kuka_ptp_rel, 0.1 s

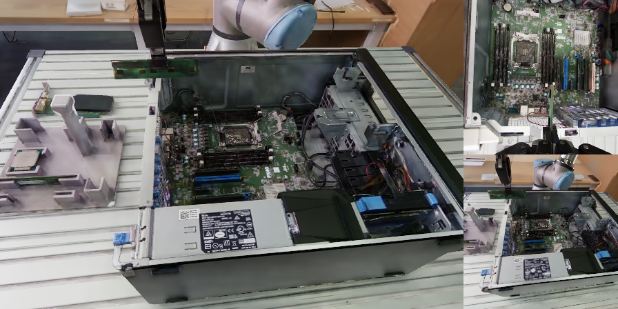R joints 35 -115 127 -109 -80 35, 336 -172 228, 20 1 -98, 98 1 20, 2. Camera 741 -125 493, -62 13 -78, 12 99 7

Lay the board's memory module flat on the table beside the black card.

PTP_REL {A1 -5.38, A2 0.10, A3 -0.10, A4 0.96, A5 0.72, A6 -5.38}
GRIP(0.0)
